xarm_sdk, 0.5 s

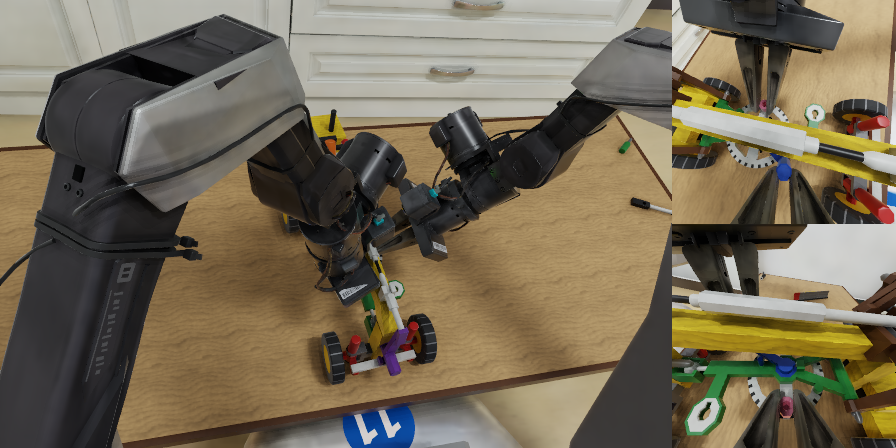R 336 -28 375, 3 71 -71, 99 9 13, 13. L 285 37 396, 20 -25 -95, -94 -32 -12, 12. Camera -39 181 992, 54 -20 -81, -19 -97 12
right.set_servo_cartesian([336.0, -27.5, 374.6, 169.6, -44.1, 102.7])
right.set_gripper_position(114)
left.set_servo_cartesian([284.9, 36.6, 396.3, -173.0, -17.2, -73.6])
left.set_gripper_position(104)

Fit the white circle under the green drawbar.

right.set_servo_cartesian([335.9, -27.6, 374.5, 169.5, -44.1, 102.8])
right.set_gripper_position(0)
left.set_servo_cartesian([279.7, 28.1, 395.5, -172.6, -18.5, -64.4])
left.set_gripper_position(0)
